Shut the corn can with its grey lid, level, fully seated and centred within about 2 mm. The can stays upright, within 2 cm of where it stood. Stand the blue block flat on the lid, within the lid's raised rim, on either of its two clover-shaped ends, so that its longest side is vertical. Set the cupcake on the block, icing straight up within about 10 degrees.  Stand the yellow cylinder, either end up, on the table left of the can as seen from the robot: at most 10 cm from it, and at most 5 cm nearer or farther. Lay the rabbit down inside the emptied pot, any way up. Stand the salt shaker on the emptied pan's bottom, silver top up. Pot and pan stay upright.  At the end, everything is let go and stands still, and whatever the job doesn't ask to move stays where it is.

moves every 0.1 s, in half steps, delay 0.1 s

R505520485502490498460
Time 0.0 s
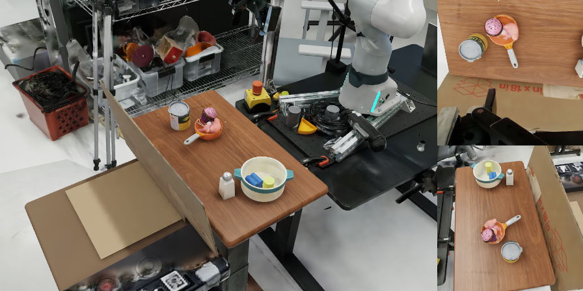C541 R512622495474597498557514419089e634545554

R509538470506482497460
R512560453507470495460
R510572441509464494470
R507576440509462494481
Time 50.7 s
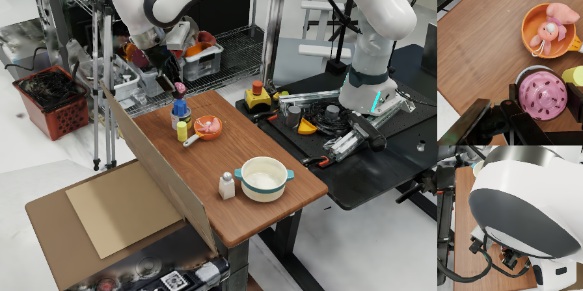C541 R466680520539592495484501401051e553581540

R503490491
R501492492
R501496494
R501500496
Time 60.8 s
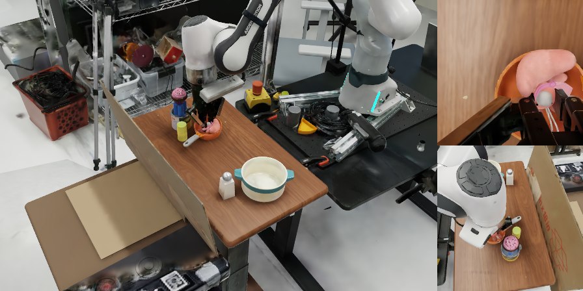C541 R489708508509599490422501437023e569564534

R500498502500500500477
R500498502500498500477
hold
R502476502
R500454502
R502428502
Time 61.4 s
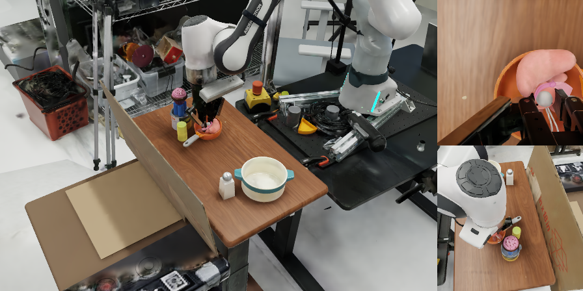C541 R488707508508599489422500438023e570563534

R507408503
R516396499502496498490
R522394496502494500490
R535404479504488501490
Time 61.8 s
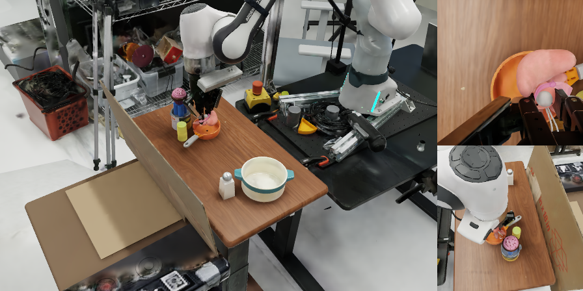C541 R486695507507599487422497437023e575560535

R547414465507482503490
R561434446509474504490
R572450436509472506490
R575460434510470508490
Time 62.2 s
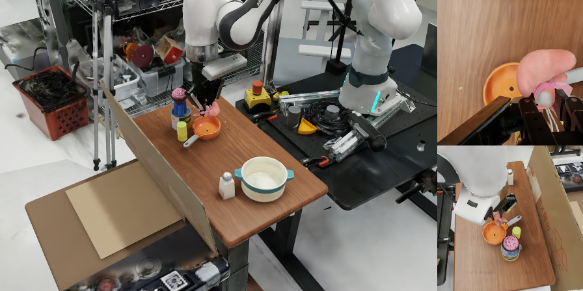C541 R489685498505599488430495429023e582555535

R576468436512470508490
R572472438510470512490
R568476439510472512490
R568482439511472514490
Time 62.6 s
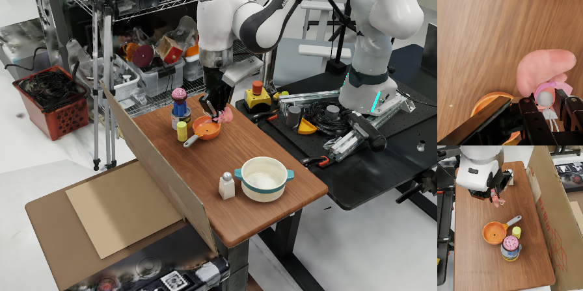C541 R499681483502600491444494417023e588552532

R568486439511472514490
R568490439511472514490
R568496439511472514490
R566500439511474514490
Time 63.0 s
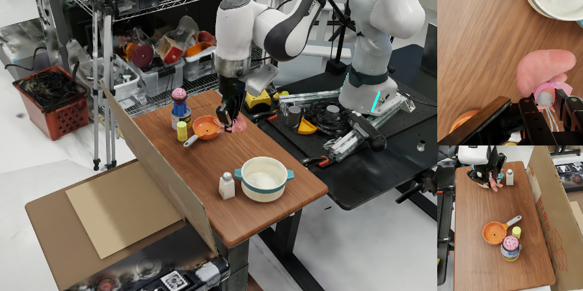C541 R507681472498600494457494410023e591551530

R564504440511474514490
R562510438511472514490
R558514441510472512490
R551518446510476512490
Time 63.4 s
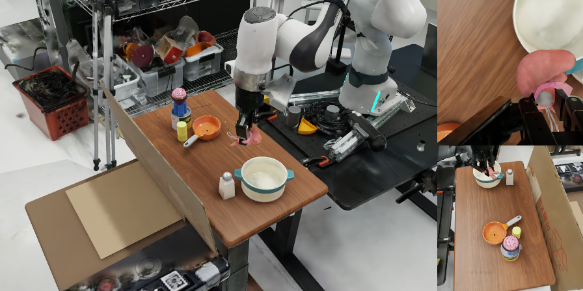C541 R515682460494600496471495404023e594551527

R538518461510482510490
R529522468508486509490
R522522474508488509490
R518522476507488507490
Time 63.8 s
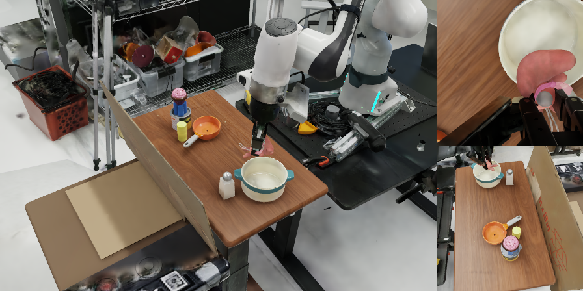C541 R521684453491600498481497402023e594552525

R515520479507490507490
R513516481505492507490
R507512482505494507490
R505510485505496505490
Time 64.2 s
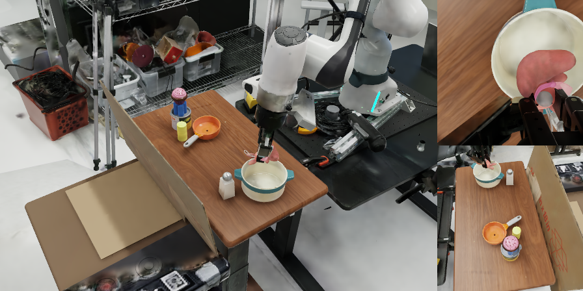C541 R524686450489599500487498401023e594552523

R503510485505496505490
R503510485505496505490
R503510485505496505490
R500508490503498506490
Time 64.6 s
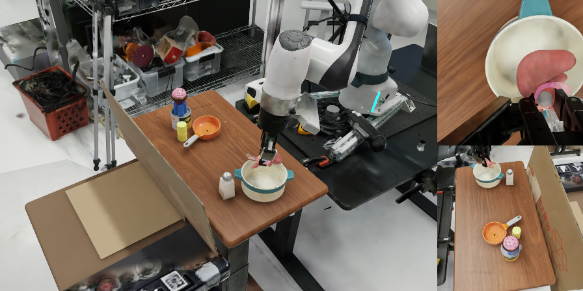C541 R525687448489599500490499401023e593553522

R499506494503500506490
R495504497
R496502499
R496502499
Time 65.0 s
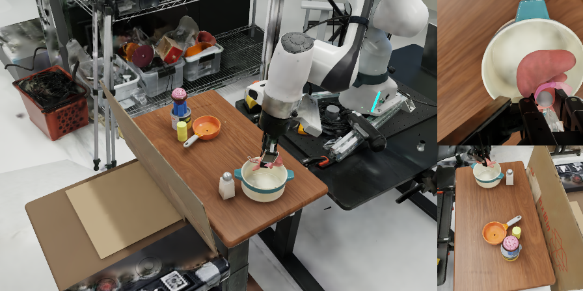C541 R525688448488599500490499401023e593553521

R496502499
R498504498
hold
R496502503
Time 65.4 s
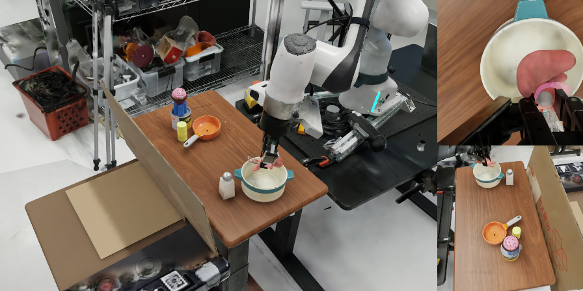C541 R526688447487599501490500401023e593553521

R494500503
R494498503
R498498502
hold
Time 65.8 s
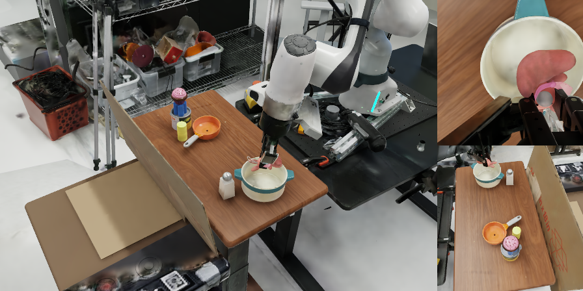C541 R525688447486599501489500401023e592554520

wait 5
R503522504
R507544505
R507566505
R507582503
R505576503
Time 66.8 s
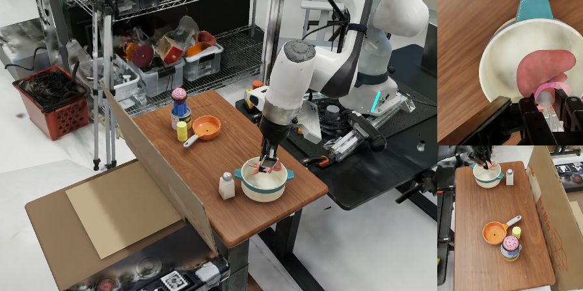C541 R525695448486599502490500400023e590556518

R504566501
R502548500
R500536498
R499526496
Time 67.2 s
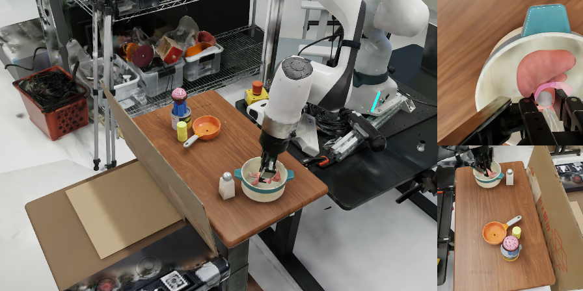C541 R526704448487599502490501400023e586559515

R497524496
R497518494
R497512494
R497508494
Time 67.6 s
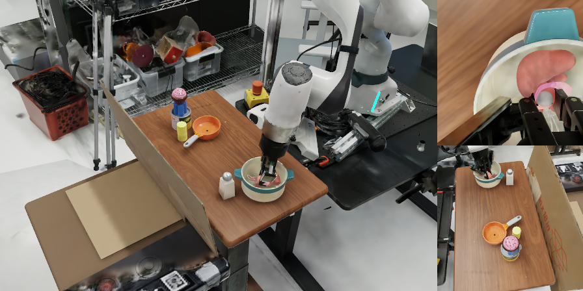C541 R526706449487599502490501400023e585560513

R497504494
R497502494
R497502496
hold
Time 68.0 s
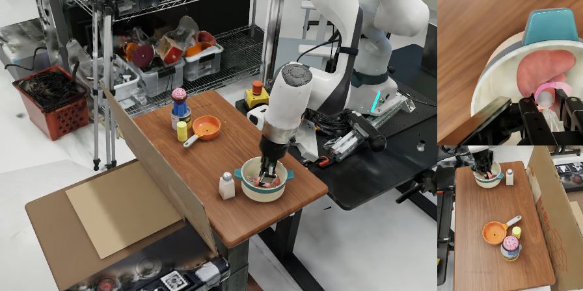C541 R526707448486599502490500401023e585561513

hold
R500500500500500500517
R500500500500500500517
R500498500500500500517
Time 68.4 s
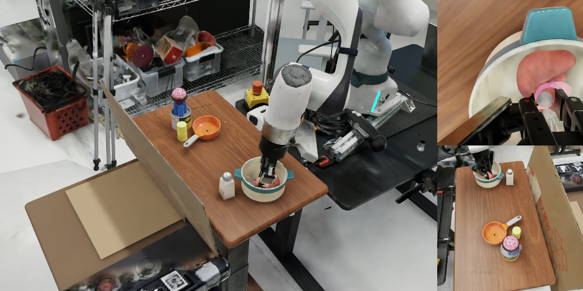C541 R526707448486599501489500401035e585561513

R500498500500500500509
hold
hold
R500474500
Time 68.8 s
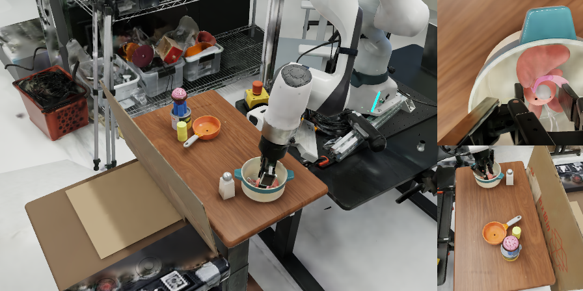C541 R525707448486599501489500401040e585560513

R500448500
R496416501502496498518
R495390505503492495518
R483380505504476489516
R469380506505460485506
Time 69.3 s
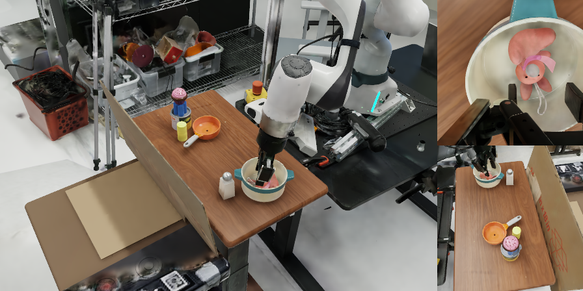C541 R522696446485599501492500400058e587558516

R449410501505450481500
R438440497504446479500
R456472494503458481500
R463498486503464481500
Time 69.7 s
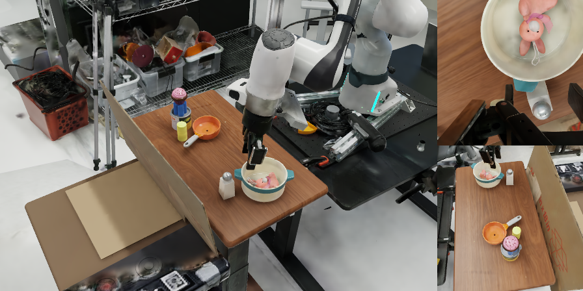C541 R512683447489599501515503401058e587556520

R472516481501468482500
R473520476501470482500
R476518478499474484500
R485510482499480486500
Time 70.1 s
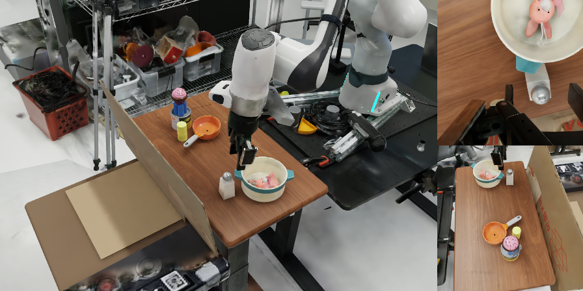C541 R506686445492600502528504404058e582559519

R491506483498484486500
R495504485498486486500
R496504487498486486500
R496504489498486486500
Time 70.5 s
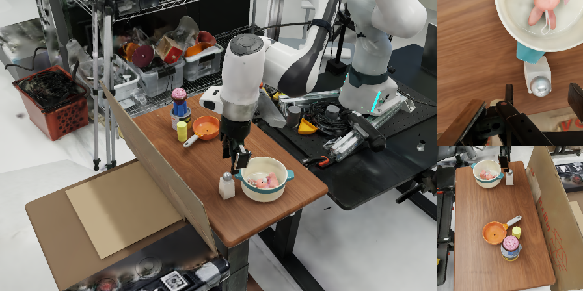C541 R503687444494600502533504406058e579562517

R496504489498486486500
R496504489498486486500
R502502489498488486500
R506500489496490487500
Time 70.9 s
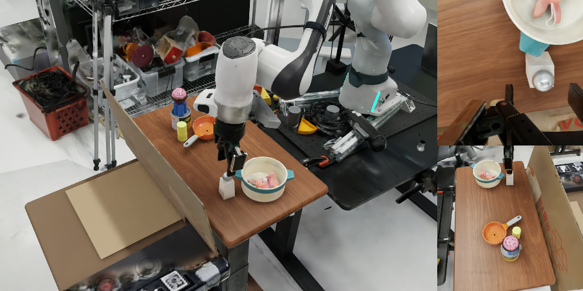C541 R500688444495600502537504407058e577564517

R510498490496492489500
R515496491496494489500
R515494493496494489500
R515492493496494489500
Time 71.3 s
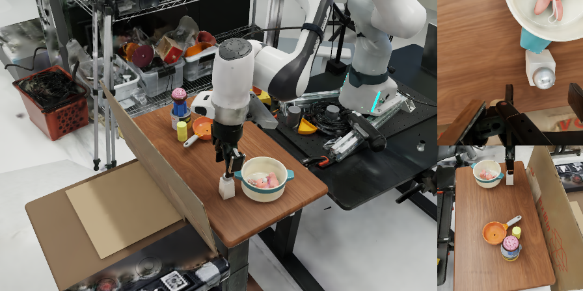C541 R500689443497600501539502408058e576565517

R511492496499496492500
R506496497
R504500499
R504502499
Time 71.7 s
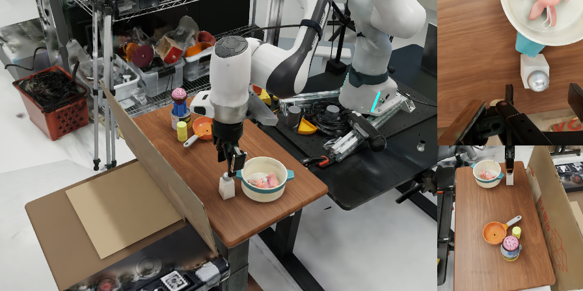C541 R501688442500600500540500409058e575565517

hold
hold
hold
hold
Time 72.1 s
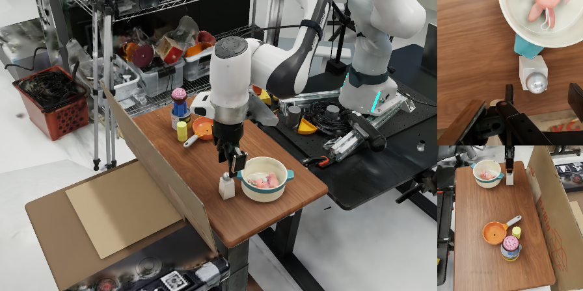C541 R502688442500600500541500409058e575566517

hold
R498518500
R498538500
R498554498
R495562497
R491556496
R487546496
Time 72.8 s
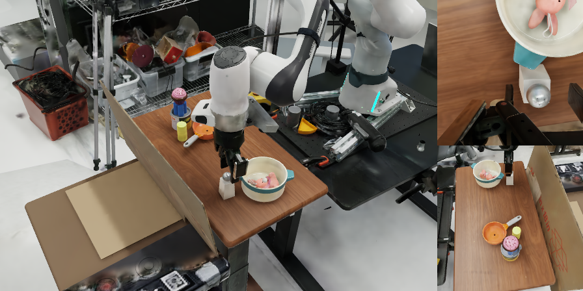C541 R503696442503600501541499409058e573568516

R486534499499502506500
R484528499499502508500
R484522499499500508500
R484518499499500508500
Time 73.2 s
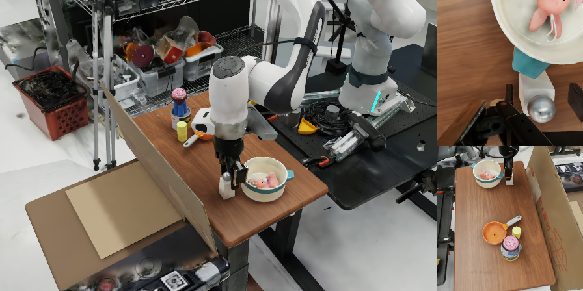C541 R503701442504600500540499408058e571570515

R484512499499500508500
R484508499499500508500
R484504499501500508500
R486504499501500508500
